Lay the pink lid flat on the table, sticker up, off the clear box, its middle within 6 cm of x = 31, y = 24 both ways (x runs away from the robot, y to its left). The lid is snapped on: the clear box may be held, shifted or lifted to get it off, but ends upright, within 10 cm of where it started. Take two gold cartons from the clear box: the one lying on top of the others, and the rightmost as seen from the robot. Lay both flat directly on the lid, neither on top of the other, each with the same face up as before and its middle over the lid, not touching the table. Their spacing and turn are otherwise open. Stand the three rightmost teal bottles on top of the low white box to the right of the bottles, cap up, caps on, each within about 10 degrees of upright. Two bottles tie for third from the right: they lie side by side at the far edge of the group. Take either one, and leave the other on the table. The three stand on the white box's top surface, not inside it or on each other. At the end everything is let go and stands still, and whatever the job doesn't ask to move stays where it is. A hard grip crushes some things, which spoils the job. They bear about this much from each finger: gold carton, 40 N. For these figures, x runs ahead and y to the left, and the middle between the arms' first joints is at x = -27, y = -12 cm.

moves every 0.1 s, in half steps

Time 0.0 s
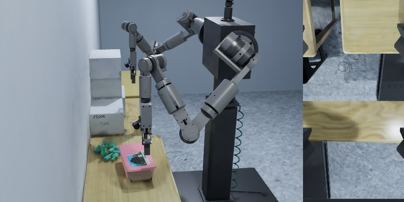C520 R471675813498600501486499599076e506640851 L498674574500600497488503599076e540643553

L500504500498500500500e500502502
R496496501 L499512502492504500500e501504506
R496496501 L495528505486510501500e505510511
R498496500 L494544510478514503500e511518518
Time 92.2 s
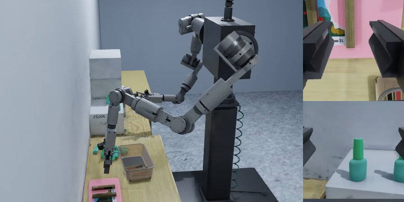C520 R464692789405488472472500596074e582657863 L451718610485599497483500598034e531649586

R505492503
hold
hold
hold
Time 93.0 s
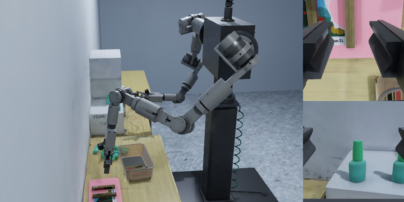C520 R465691790405488472472500596074e583656864 L451718610485599497483500598034e531649586

hold
hold
hold
hold
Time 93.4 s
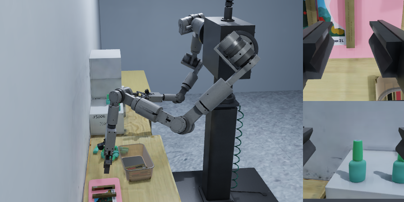C520 R464691790405488472472500596074e583656864 L451718610485599497483500598034e531649586

hold
hold
hold
hold
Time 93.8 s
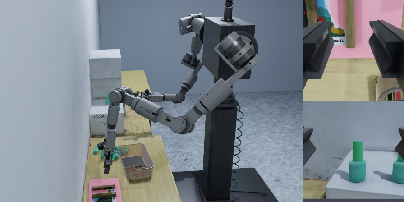C520 R464691790405488472472500596074e583656864 L451718610485599497483500598034e531649586

done
